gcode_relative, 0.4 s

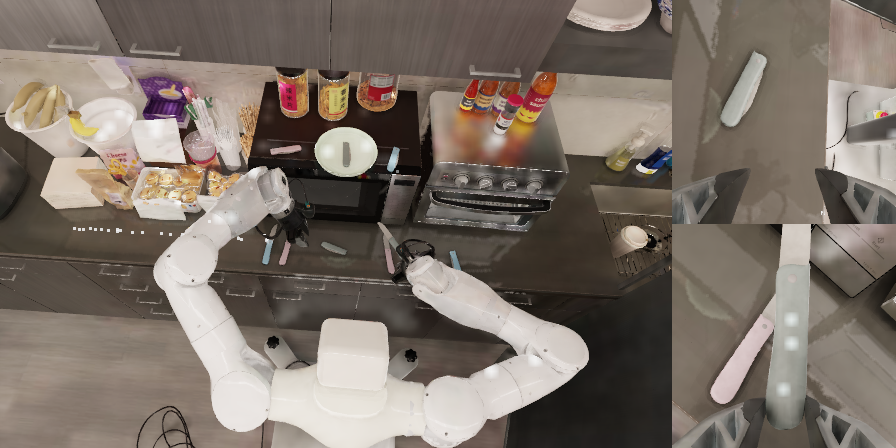R 455 -162 91, 58 9 -81, 58 -75 33, 18. L 474 151 126, -8 -40 -91, -99 -10 13, 37. Camera -84 34 1216, 50 3 -87, 10 -100 2

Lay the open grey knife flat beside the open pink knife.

T1 G91 G1 X-2.7 Y-16.9 Z-25.1 A4.9 B8.2 C-12.8 S0.0
T2 G91 G1 X18.9 Y-16.9 Z-24.1 A2.2 B-2.4 C-5.6 S38.0
